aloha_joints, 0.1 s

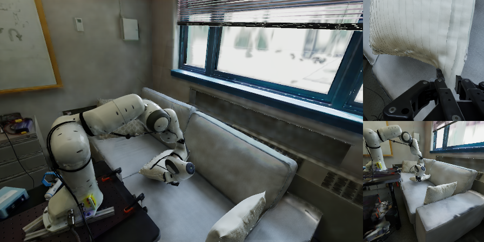R joints -7 71 4 -97 67 142 83, 511 79 99, -2 63 -77, 47 -68 -56, 20. Camera -69 -669 1050, 61 66 -44, 75 -66 5
[-0.124, 1.241, 0.064, -1.693, 1.161, 2.473, 1.442, 0.23]

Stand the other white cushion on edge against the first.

[0.004, 1.015, -0.043, -1.867, 1.019, 2.434, 1.694, 0.00]
